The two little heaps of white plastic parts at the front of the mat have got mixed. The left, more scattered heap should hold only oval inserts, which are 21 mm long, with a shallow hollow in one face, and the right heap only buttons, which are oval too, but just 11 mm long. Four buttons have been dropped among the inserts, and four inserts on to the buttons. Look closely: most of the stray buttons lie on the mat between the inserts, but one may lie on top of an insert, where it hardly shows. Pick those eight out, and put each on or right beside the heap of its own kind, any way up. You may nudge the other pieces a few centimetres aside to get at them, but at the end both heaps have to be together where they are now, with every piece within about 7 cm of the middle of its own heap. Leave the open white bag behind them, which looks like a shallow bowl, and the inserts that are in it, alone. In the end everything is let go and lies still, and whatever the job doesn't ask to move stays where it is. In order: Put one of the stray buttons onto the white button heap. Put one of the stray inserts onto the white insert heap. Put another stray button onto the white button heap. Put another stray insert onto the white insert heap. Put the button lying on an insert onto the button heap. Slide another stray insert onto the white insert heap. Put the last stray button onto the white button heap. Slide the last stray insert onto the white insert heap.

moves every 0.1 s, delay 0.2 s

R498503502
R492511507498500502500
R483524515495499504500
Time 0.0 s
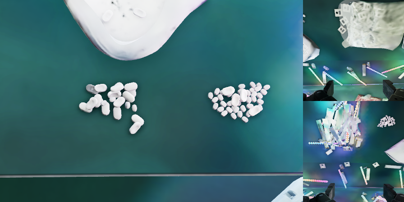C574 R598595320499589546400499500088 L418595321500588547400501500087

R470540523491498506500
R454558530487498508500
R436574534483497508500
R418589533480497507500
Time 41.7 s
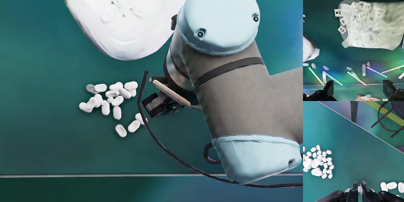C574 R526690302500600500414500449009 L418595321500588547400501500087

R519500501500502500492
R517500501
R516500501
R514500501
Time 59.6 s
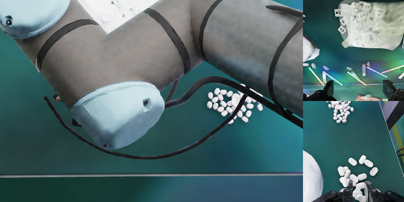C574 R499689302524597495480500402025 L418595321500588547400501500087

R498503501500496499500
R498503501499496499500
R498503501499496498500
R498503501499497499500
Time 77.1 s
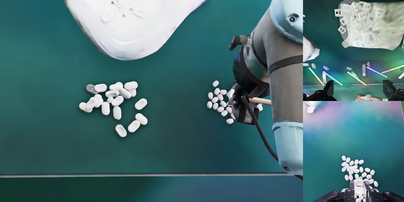C574 R548691305500600500482500402020 L418595321500588547400501500087

R477500495500515500490
R482500496500512500490
R481500496500512500490
R481500496500513499490
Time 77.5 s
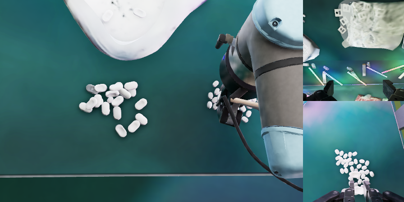C574 R544691304500600500471500404020 L418595321500588547400501500087

R479500495500514499490
R477500495500515500490
R482500495500512500490
R481500495500512500490
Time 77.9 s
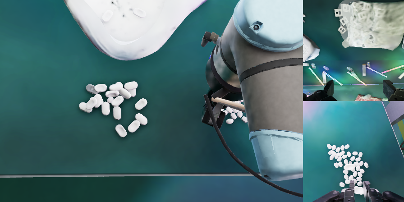C574 R538691303500600500460500409020 L418595321500588547400501500087

R481500495500513500490
R479500495500514500490
R477500495500515500490
R482500496500512500490
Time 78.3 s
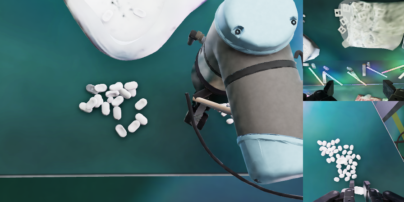C574 R534691303500600500451500413020 L418595321500588547400501500087

R481500495500512500490
R481501495500513500490
R479501494500514500490
R477501494500515500490
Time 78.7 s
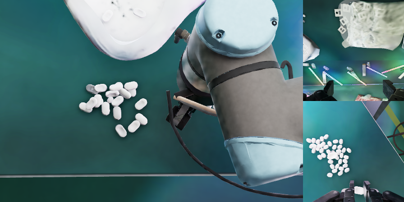C574 R529691302500600500442500419020 L418595321500588547400501500087

R482500496500512500490
R481500496500512500490
R481500496500513500490
R479500495500514500490
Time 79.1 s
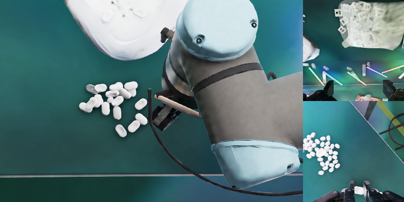C574 R525691301500600500433500426020 L418595321500588547400501500087

R477500494500515500490
R482500495500512500490
R481500495500512500490
R481500495500513500490
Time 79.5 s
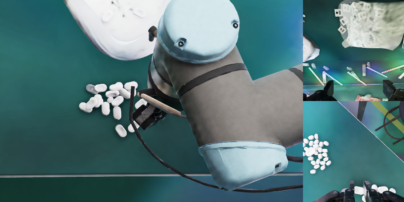C574 R520691300500600500425500434020 L418595321500588547400501500087

R479500494500514500490
R477500494500515500490
R482500495500512500490
R481501495500512500490
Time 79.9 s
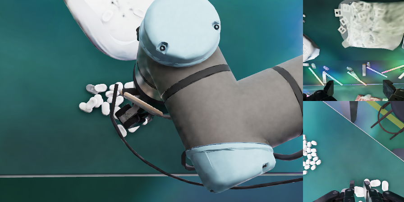C574 R515691299500600500419500442020 L418595321500588547400501500087

R481501495500513500490
R479501495500514500490
R477500494500515500490
R482500495500512500490
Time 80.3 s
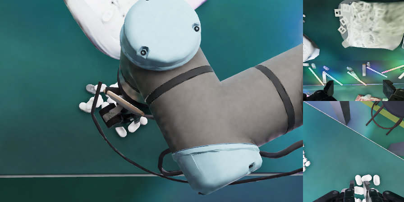C574 R511691298500600500413500451020 L418595321500588547400501500087

R481500495500512500490
R481500495500513500490
R479500495500514500490
R478500494500515500490
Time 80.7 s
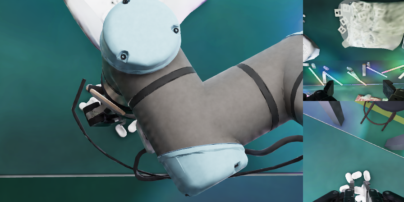C574 R505691297500600500407500462020 L418595321500588547400501500087

R482500495500512500490
R483501495500512500490
R484501496500511500490
R484501496500510500490
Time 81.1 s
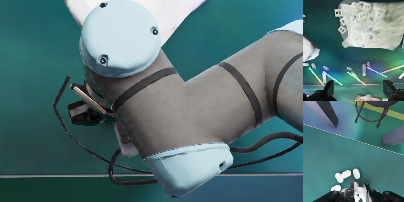C574 R501691296500600500404500472020 L418595321500588547400501500087

R485500496500510500490
R486500496500509500490
R487500496500509500490
R488500496500508500490
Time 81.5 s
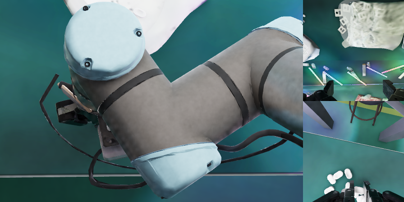C574 R497691296500600500402500480020 L418595321500588547400501500087

R490500497500506500490
R491501497500506500490
R492502498500505500490
R493503498500505500490
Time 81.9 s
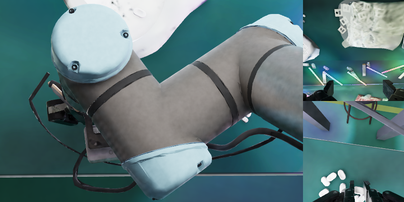C574 R494691295500600500401500487020 L418595321500588547400501500087

R493503498500505500490
R494503498500505500490
R494503499500504500490
R495503499500504500490
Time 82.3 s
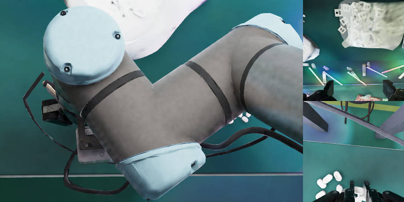C574 R493692295500600500400500491020 L418595321500588547400501500087

R495502499500503500490
R496503499
R497503499500503500490
R498503499
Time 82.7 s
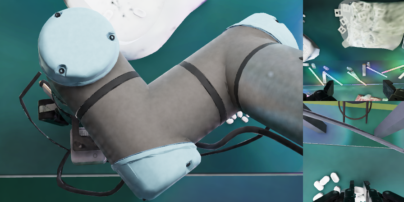C574 R491693295500600500400500494020 L418595321500588547400501500087

R498504499500503500490
R498504499
R498504499500503500490
R498504500
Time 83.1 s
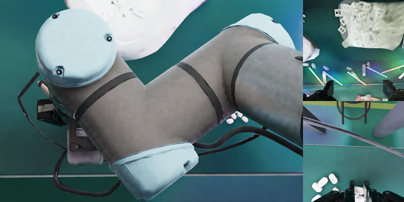C574 R491693294500600500400500497020 L418595321500588547400501500087

R498504500500503500490
R499503500
R499503500
R499502499
